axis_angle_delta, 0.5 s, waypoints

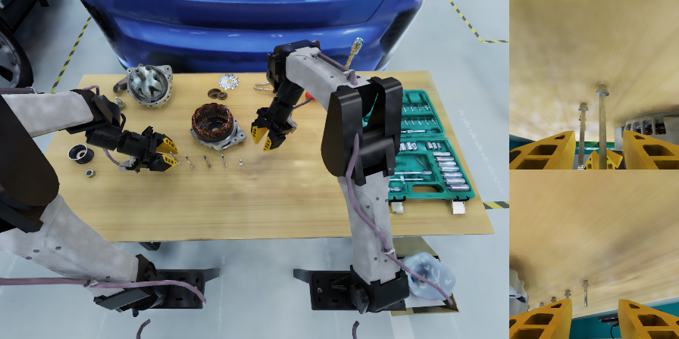R 372 -14 53, -39 39 -83, -75 -66 4, 30. L 328 241 46, 7 -63 -77, 99 14 -2, 31. Camera 59 5 557, 41 0 -91, 1 -100 0

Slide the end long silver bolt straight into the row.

right position: 0.4 -0.3 0.9; rotation: 0.01 -1.00 0.06 1.9; gripper: 3.1
left position: 0.2 -0.1 0.1; rotation: -0.13 -0.99 -0.06 0.6; gripper: 2.6
